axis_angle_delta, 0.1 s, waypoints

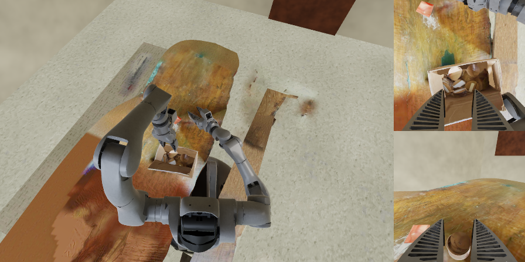R 667 50 73, 78 52 -36, 56 -83 1, 57. L 330 153 231, 0 -6 -100, -38 -92 6, 56. Camera -190 8 1259, 51 1 -86, 3 -100 1

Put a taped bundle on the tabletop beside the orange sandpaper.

right position: 0.0 0.0 0.1; rotation: 0.03 0.78 -0.62 0.5; gripper: 5.7
left position: -1.5 -0.1 0.6; rotation: 0.32 0.28 0.91 3.3; gripper: 5.6
